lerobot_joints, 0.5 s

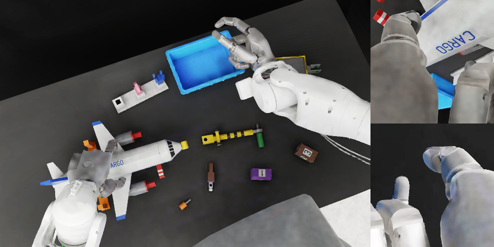R joints 63 -42 5 76 -3 -32 21, 606 -152 196, 63 78 7, -66 49 57, 29, tips -42 -80 195, -39 -117 195, -19 -80 96, 0 -82 92, 20 -88 81. L joints 14 -55 63 115 -129 33 -11, 387 199 120, -1 -13 -99, 100 -5 0, 70, tips -52 62 200, -51 143 200, -17 78 100, 1 80 93, 21 83 84. Camera 256 60 998, 19 -7 -98, -35 -94 0
{"right_j1.pos": 62.8, "right_j2.pos": -42.1, "right_j3.pos": 4.9, "right_j4.pos": 75.7, "right_j5.pos": -3.1, "right_j6.pos": -32.2, "right_j7.pos": 20.5, "right_grip.pos": 31, "right_thumb_x.pos": -42.0, "right_thumb_y.pos": -80.5, "right_thumb_z.pos": 195.4, "right_index_x.pos": -39.1, "right_index_y.pos": -116.7, "right_index_z.pos": 195.4, "right_middle_x.pos": -19.2, "right_middle_y.pos": -79.8, "right_middle_z.pos": 96.3, "right_ring_x.pos": 0.2, "right_ring_y.pos": -82.1, "right_ring_z.pos": 92.4, "right_little_x.pos": 20.0, "right_little_y.pos": -87.5, "right_little_z.pos": 80.8, "left_j1.pos": 13.9, "left_j2.pos": -55.4, "left_j3.pos": 63.2, "left_j4.pos": 115.0, "left_j5.pos": -129.2, "left_j6.pos": 33.5, "left_j7.pos": -10.5, "left_grip.pos": 73, "left_thumb_x.pos": -51.6, "left_thumb_y.pos": 62.3, "left_thumb_z.pos": 199.9, "left_index_x.pos": -51.2, "left_index_y.pos": 142.6, "left_index_z.pos": 199.7, "left_middle_x.pos": -16.7, "left_middle_y.pos": 78.4, "left_middle_z.pos": 100.2, "left_ring_x.pos": 1.1, "left_ring_y.pos": 79.7, "left_ring_z.pos": 92.8, "left_little_x.pos": 20.8, "left_little_y.pos": 82.5, "left_little_z.pos": 84.4}

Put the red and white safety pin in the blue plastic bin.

{"right_j1.pos": 67.3, "right_j2.pos": -44.1, "right_j3.pos": -2.7, "right_j4.pos": 83.7, "right_j5.pos": 3.2, "right_j6.pos": -28.9, "right_j7.pos": 11.8, "right_grip.pos": 32, "right_thumb_x.pos": -42.0, "right_thumb_y.pos": -80.5, "right_thumb_z.pos": 195.4, "right_index_x.pos": -39.1, "right_index_y.pos": -116.7, "right_index_z.pos": 195.4, "right_middle_x.pos": -19.2, "right_middle_y.pos": -79.8, "right_middle_z.pos": 96.3, "right_ring_x.pos": 0.2, "right_ring_y.pos": -82.1, "right_ring_z.pos": 92.4, "right_little_x.pos": 20.0, "right_little_y.pos": -87.5, "right_little_z.pos": 80.8, "left_j1.pos": 14.0, "left_j2.pos": -55.6, "left_j3.pos": 63.0, "left_j4.pos": 115.1, "left_j5.pos": -129.3, "left_j6.pos": 33.3, "left_j7.pos": -10.8, "left_grip.pos": 76, "left_thumb_x.pos": -51.2, "left_thumb_y.pos": 63.2, "left_thumb_z.pos": 199.9, "left_index_x.pos": -51.1, "left_index_y.pos": 142.4, "left_index_z.pos": 199.7, "left_middle_x.pos": -16.7, "left_middle_y.pos": 78.4, "left_middle_z.pos": 100.2, "left_ring_x.pos": 1.1, "left_ring_y.pos": 79.7, "left_ring_z.pos": 92.8, "left_little_x.pos": 20.8, "left_little_y.pos": 82.5, "left_little_z.pos": 84.4}
